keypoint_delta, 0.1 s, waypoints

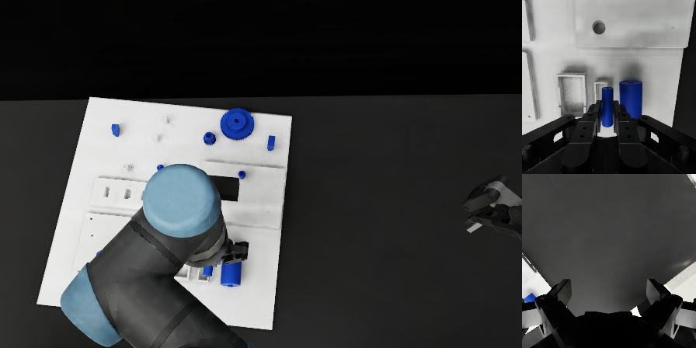R 271 539 117, 2 100 1, 77 -1 -64, 85. L -82 776 157, 0 100 -1, 100 0 -10, 13. Camera 848, 0 93 36, 100 0 0

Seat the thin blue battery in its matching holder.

R500500500 L490506500487500501513500499
